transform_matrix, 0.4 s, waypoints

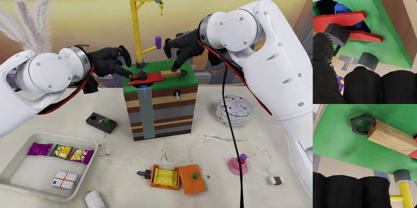R 576 -65 327, -6 42 -90, -99 -14 0, 55, tips -47 -111 209, -31 -171 210, -30 -119 117, -5 -123 123, 0 -119 94. L 556 83 319, 12 -81 -58, 99 15 0, 37, tips -11 116 221, -3 157 210, -11 112 130, -3 124 111, 16 121 105. Camera 71 -10 673, 69 2 -72, -2 -100 -4
right matrix: 0.127 -0.990 -0.057 0.576 -0.896 -0.139 0.423 -0.065 -0.427 -0.003 -0.904 0.327; gripper: 0.055; thumb: -0.047 -0.111 0.209; index: -0.031 -0.171 0.210; middle: -0.030 -0.119 0.117; ring: -0.005 -0.123 0.123; little: 0.000 -0.119 0.094
left matrix: -0.087 0.989 0.116 0.556 0.573 0.145 -0.807 0.083 -0.815 -0.004 -0.579 0.319; gripper: 0.037; thumb: -0.011 0.116 0.221; index: -0.003 0.157 0.210; middle: -0.011 0.112 0.130; ring: -0.003 0.124 0.111; little: 0.016 0.121 0.105

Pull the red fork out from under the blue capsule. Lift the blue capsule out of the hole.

right matrix: 0.129 -0.990 -0.054 0.573 -0.895 -0.139 0.424 -0.047 -0.427 -0.006 -0.904 0.287; gripper: 0.032; thumb: -0.034 -0.123 0.207; index: -0.020 -0.155 0.205
left matrix: -0.086 0.990 0.115 0.560 0.576 0.144 -0.805 0.042 -0.813 -0.003 -0.582 0.292; gripper: 0.039
